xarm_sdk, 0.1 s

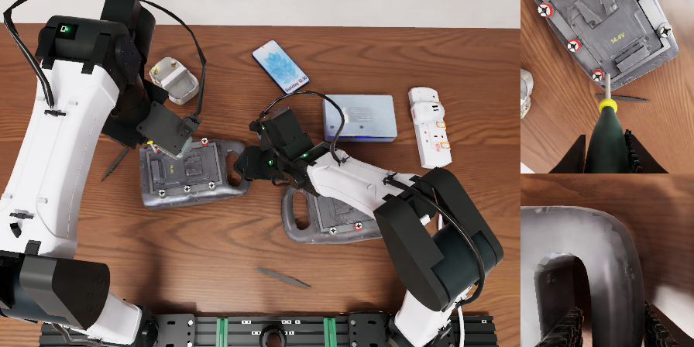R 341 55 43, 22 59 -78, 14 -81 -57, 33. L 337 224 233, 9 10 -99, -89 45 -3, 20. Camera 64 34 792, 33 -1 -94, 0 -100 1
right.set_servo_cartesian([341.5, 55.1, 42.5, -143.7, -15.1, -1.1])
right.set_gripper_position(317)
left.set_servo_cartesian([336.7, 223.5, 233.2, -178.2, 7.6, -116.6])
left.set_gripper_position(189)

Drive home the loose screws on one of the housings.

right.set_servo_cartesian([341.5, 55.0, 42.3, -143.7, -14.9, -1.1])
right.set_gripper_position(0)
left.set_servo_cartesian([350.7, 225.6, 233.3, -177.0, 6.9, -112.8])
left.set_gripper_position(0)
